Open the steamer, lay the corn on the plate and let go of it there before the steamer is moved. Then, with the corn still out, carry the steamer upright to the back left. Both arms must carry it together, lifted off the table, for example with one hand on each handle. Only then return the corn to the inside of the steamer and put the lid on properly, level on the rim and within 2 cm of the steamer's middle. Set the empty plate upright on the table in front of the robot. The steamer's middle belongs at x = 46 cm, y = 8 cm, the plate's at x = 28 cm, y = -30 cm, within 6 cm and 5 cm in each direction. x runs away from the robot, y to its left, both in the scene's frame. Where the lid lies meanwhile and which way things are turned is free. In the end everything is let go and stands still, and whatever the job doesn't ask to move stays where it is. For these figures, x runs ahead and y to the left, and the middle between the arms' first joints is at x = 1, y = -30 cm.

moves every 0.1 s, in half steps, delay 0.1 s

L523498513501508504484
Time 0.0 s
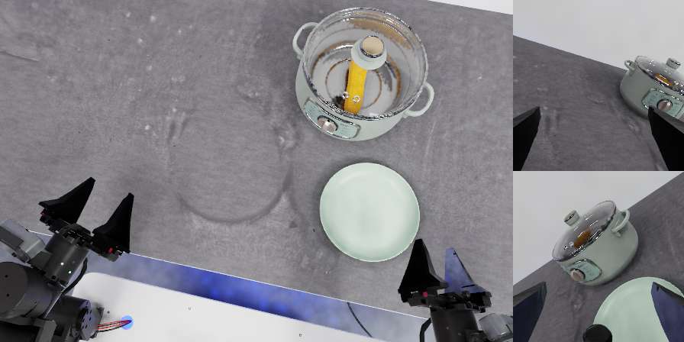C575 R566652263497520598578562489088 L441650285546512588583460462088

L549496529502518510484
L561488536507520513491
L561480538511518512500
L559476539512516510500
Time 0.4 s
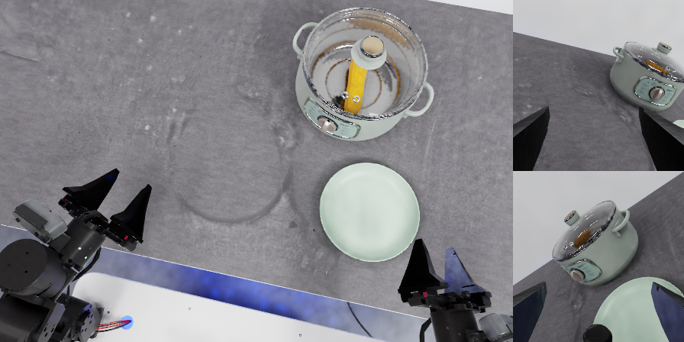C575 R566652263497520598578562489088 L450652289555517582581464453073

L559478539512514510500
L561478538512512510500
L561478538512512510500
L561480538510510510500
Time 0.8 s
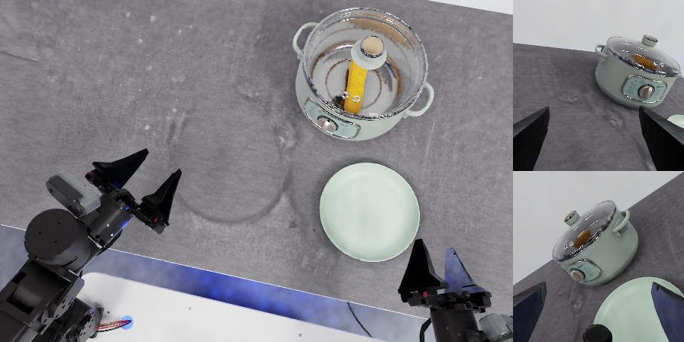C575 R566652263497520598578562489088 L462650296561518577578472444073

L561482538510510510500
L561484538510508510500
L561486538508508511500
L561488538508508509500
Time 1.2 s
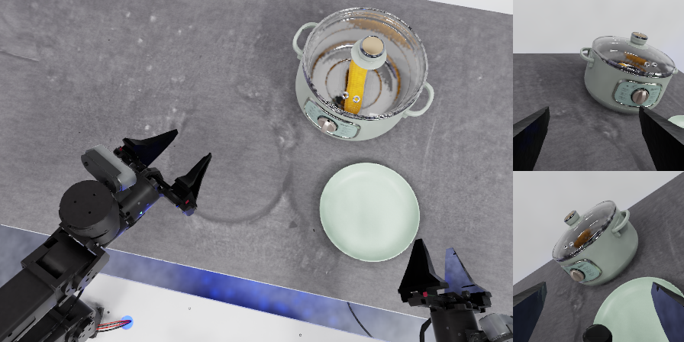C575 R566652263497520598578562489088 L474649303565520573576479438073

L561490538508508509500
L561490538508506509500
L561490538508506509500
L561492538508504507500
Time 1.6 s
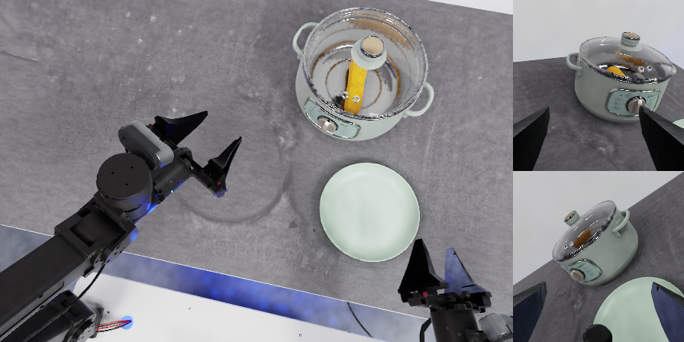C575 R566652263497520598578562489088 L488647311568521570573486433073

L563496538506504507500
L563496538506504507500
L561498538506504507500
L561500538506504507500
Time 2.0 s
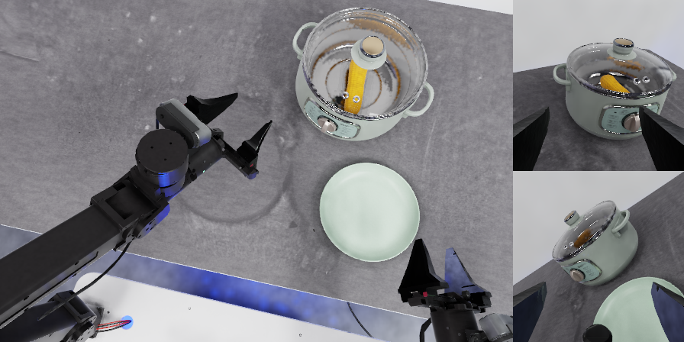C575 R566652263497520598578562489088 L499646317569522569572490431073

L561502538504504507500
L561504538504504507500
L561506538501504506500
L563508538501502506500
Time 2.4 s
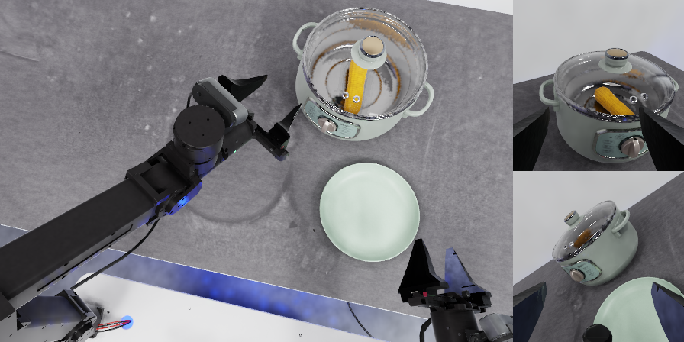C575 R566652263497520598578562489088 L510645324571522567570494429073

L563510538501502506500
L563512538501502506500
L561512538501502506500
L556512535501502506500
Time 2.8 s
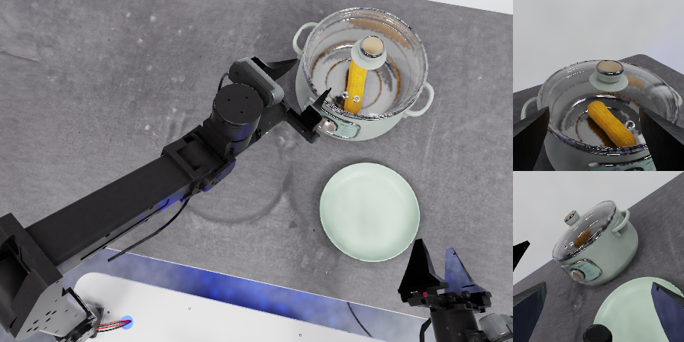C575 R566652263497520598578562489088 L523645331571522566569496428073

L549514529501502506500
L540516524
L524516515
L519514514
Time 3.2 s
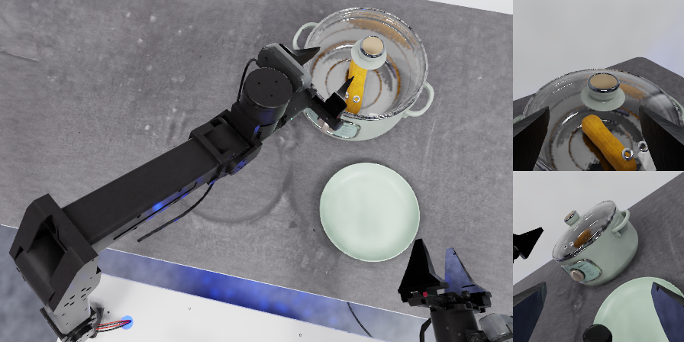C575 R566652263497520598578562489088 L531645336572523566568498427073

L519512514501502504500
L521514514
L519518510
L519516510
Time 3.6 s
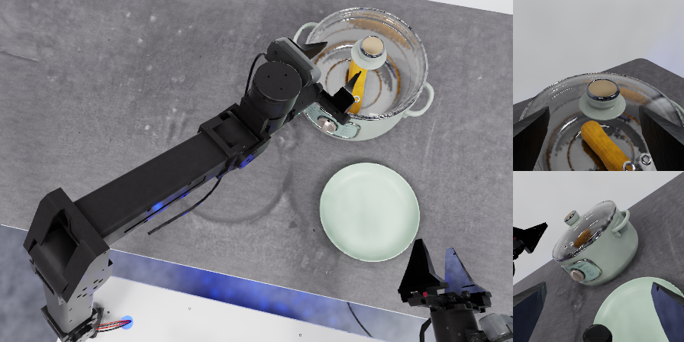C575 R566652263497520598578562489088 L534645338572522566568499427073

L519516510
L517516511
L514516509
L509516506
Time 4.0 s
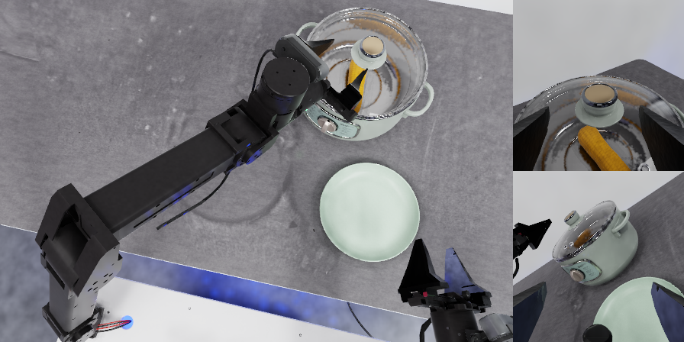C575 R566652263497520598578562489088 L537645339572523565567499426073

L505516503
L503516504
L505516503
L503512504
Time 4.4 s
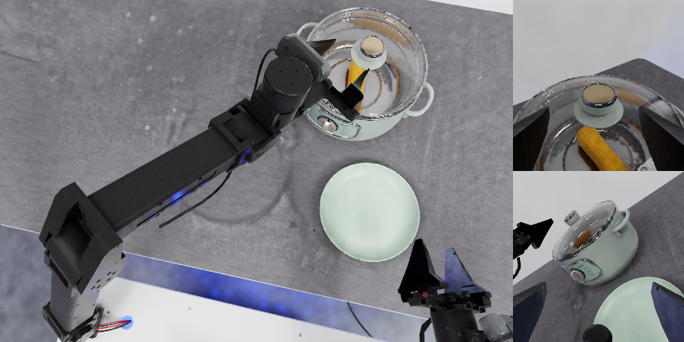C575 R566652263497520598578562489088 L538646340572523565567499426073

L502504502
hold
hold
hold
